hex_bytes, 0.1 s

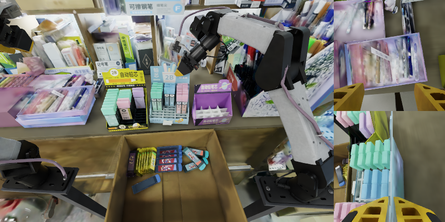R 37 329 532, -71 69 -15, 4 26 97, 3. L -452 184 444, 1 88 48, 100 1 -4, 51. Camera 492, -1 72 69, 100 2 0

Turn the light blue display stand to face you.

80E7BA8268377EF7D0FD580080080080080080071A
